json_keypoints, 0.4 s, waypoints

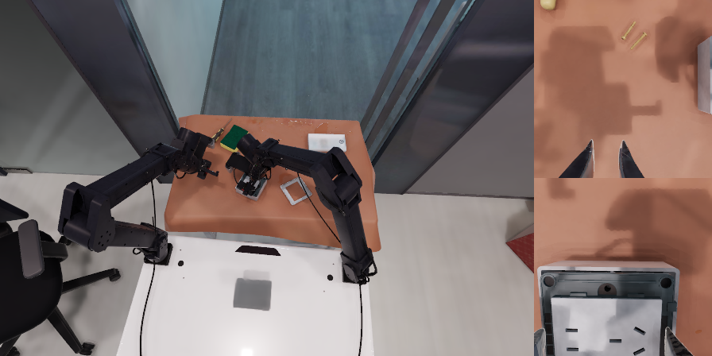R 284 44 53, 9 24 -97, 94 -35 0, 73. L 282 208 122, 40 -13 -91, -34 -94 -1, 15. Camera -177 -40 979, 46 3 -89, 9 -100 1
{"right": {"points": [273.8, 15.4, 169.2, 241.0, 60.7, 53.4, 327.6, 28.1, 53.0]}, "left": {"points": [234.6, 223.9, 230.5, 276.5, 192.0, 121.3, 288.2, 224.7, 121.8]}}

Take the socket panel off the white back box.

{"right": {"points": [273.8, 14.7, 166.4, 241.1, 60.6, 50.7, 328.1, 27.4, 50.4]}, "left": {"points": [234.8, 224.2, 230.9, 276.8, 192.4, 121.8, 288.4, 224.6, 122.2]}}
